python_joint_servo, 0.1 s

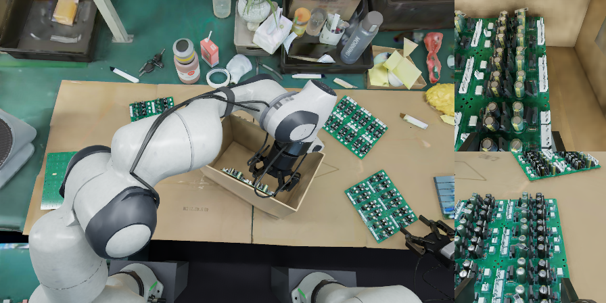R joints 20 -68 -115 -145 -27 140 -99, 242 -615 48, 70 41 -59, 51 -86 -1, 77. L joints -8 37 -48 -92 9 85 -34, 315 -100 200, -53 26 -81, -43 -90 -1, 66. Camera 164 7 1073, 28 1 -96, 4 -100 0
right.servo_j([0.351, -1.178, -2.015, -2.531, -0.469, 2.443, -1.730])
right.gripper.move(0.077)
left.servo_j([-0.142, 0.650, -0.834, -1.607, 0.148, 1.480, -0.596])
left.gripper.move(0.066)

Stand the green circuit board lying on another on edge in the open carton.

right.gripper.move(0.078)
left.servo_j([-0.148, 0.657, -0.830, -1.618, 0.169, 1.492, -0.583])
left.gripper.move(0.026)
